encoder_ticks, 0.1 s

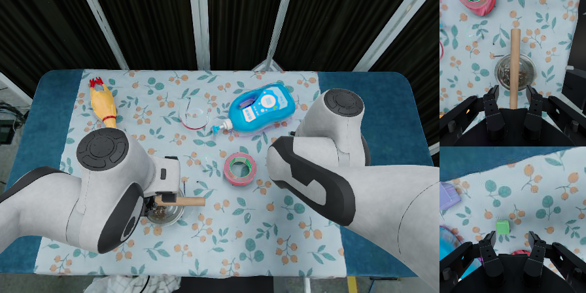R joints -1 9 4 -138 0 146 60, 496 -225 110, -1 1 -100, -98 22 1, 60. L joints -7 -17 -8 -157 -1 141 29, 378 156 177, 3 2 -100, -100 -4 -3, 51. Camera 241 -16 844, 37 1 -93, 4 -100 0
2037,2151,2089,481,2047,3713,2733,60,1967,1851,1962,263,2037,3650,2378,51

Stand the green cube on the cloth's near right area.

2048,2221,2085,536,2028,3729,2767,60,1956,1824,1974,273,2008,3600,2406,51
